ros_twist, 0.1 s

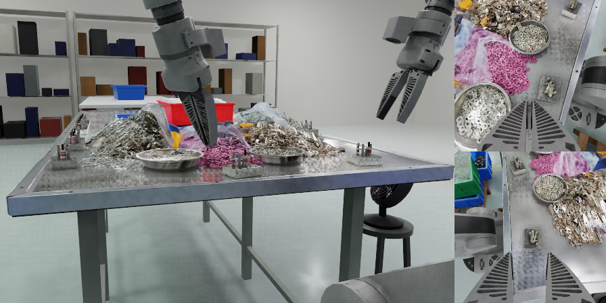R 467 -197 114, 7 37 -93, 98 -18 0, 69. L 516 233 73, 14 -34 -93, -94 -34 -2, 8. Camera -236 492 187, 91 -36 -17, -37 -93 0

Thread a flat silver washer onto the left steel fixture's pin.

right_twist: {linear: {x: 0.000, y: 0.000, z: 0.000}, angular: {x: 0.00, y: 0.00, z: 0.00}}
right_gripper: {position: 0.070}
left_twist: {linear: {x: -0.060, y: -0.065, z: -0.008}, angular: {x: 0.00, y: 0.04, z: -0.01}}
left_gripper: {position: 0.005}
